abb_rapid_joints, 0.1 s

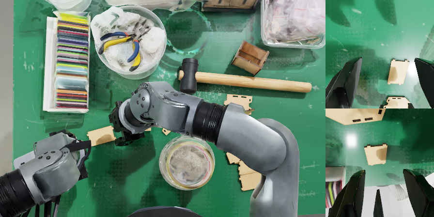R joints -125 -26 95 13 -98 -34 -41, 231 108 54, -21 49 -85, -97 -22 11, 42. L joints -157 78 -126 -38 95 -77 31, 185 186 54, 3 9 -100, 94 33 6, 63. Camera 162 12 742, 16 0 -99, -2 -100 0
T_ROB_R: MoveAbsJ [-125.4,-26.4,94.6,13.1,-97.8,-34.3,-41.3], vmax, fine, tool0;
T_ROB_R: g_MoveTo 42.2;
T_ROB_L: MoveAbsJ [-156.8,77.7,-125.6,-38.3,95.2,-76.7,30.9], vmax, fine, tool0;
T_ROB_L: g_MoveTo 62.6;

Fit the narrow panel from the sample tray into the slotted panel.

T_ROB_R: MoveAbsJ [-125.7,-22.6,96.6,13.0,-99.5,-31.7,-35.7], vmax, fine, tool0;
T_ROB_R: g_MoveTo 43.5;
T_ROB_L: g_MoveTo 64.0;
